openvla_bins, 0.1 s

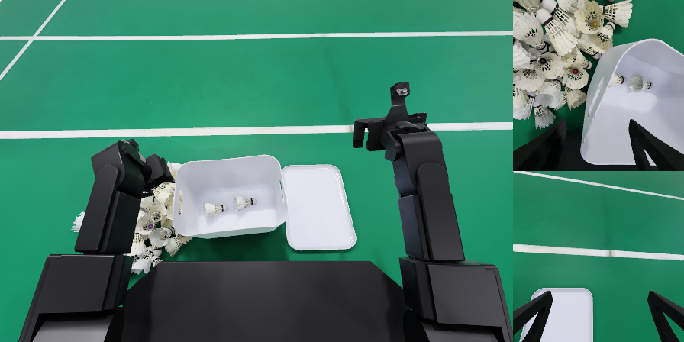R 302 -116 564, 11 -45 89, 99 -7 -15, 99. L -257 40 619, 17 37 91, 86 -51 4, 63. Base. Camera 798, 0 -50 -86

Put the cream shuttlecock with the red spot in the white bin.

128 128 128 128 128 128 253 127 130 127 125 128 111 163 128 128 128
